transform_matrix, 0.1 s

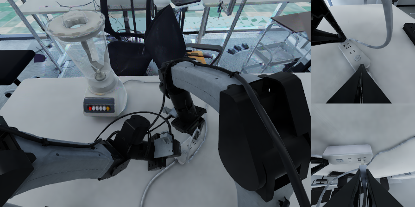R 294 -134 73, -30 -41 -86, 73 -68 7, 13. L 231 -67 43, 11 -85 -51, -99 -11 -2, 0. Camera 83 -23 536, 58 6 -81, 8 -100 -2
right matrix: 0.611 0.732 -0.301 0.294 0.612 -0.678 -0.408 -0.134 -0.503 0.065 -0.862 0.073; gripper: 0.013
left matrix: 0.038 -0.993 0.109 0.231 -0.512 -0.113 -0.852 -0.067 0.858 -0.024 -0.513 0.043; gripper: 0.000

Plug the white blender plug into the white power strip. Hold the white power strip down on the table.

right matrix: 0.627 0.718 -0.302 0.292 0.602 -0.693 -0.396 -0.134 -0.494 0.067 -0.867 0.080; gripper: 0.000
left matrix: 0.075 -0.990 0.116 0.228 -0.541 -0.138 -0.829 -0.063 0.837 -0.001 -0.547 0.030
